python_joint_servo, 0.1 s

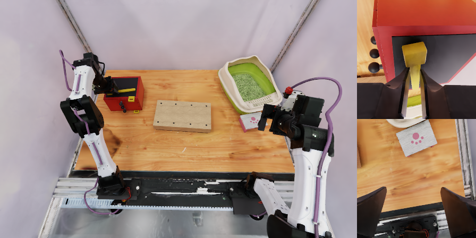R joints -14 49 67 -62 -2 -2, 210 -348 254, 69 -13 -71, -18 -98 0, 87. L joints 14 126 121 -71 5 -86, 479 378 137, 24 -2 -97, 96 18 24, 16. Camera -115 11 854, 50 2 -86, 2 -100 -2
right.servo_j([-0.237, 0.863, 1.162, -1.085, -0.036, -0.040])
right.gripper.move(0.087)
left.servo_j([0.252, 2.204, 2.119, -1.242, 0.080, -1.501])
left.gripper.move(0.016)

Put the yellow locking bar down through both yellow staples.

left.servo_j([0.233, 2.158, 2.064, -1.216, 0.039, -1.710])
left.gripper.move(0.000)
